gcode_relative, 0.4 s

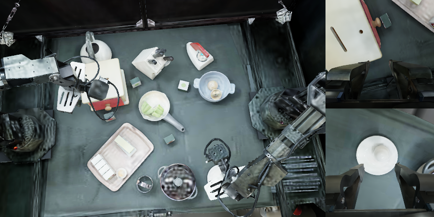R -228 -219 84, 3 -5 -100, -31 95 -5, 50. L 80 227 162, -1 0 -100, -97 25 1, 34. Camera -191 -25 909, 27 -2 -96, -9 -100 -1

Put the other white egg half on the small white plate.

T1 G91 G1 X2.3 Y0.3 Z23.2 A0.0 B0.0 C0.0 S50.5
T2 G91 G1 X0.0 Y0.0 Z0.0 A0.0 B0.0 C0.0 S33.0
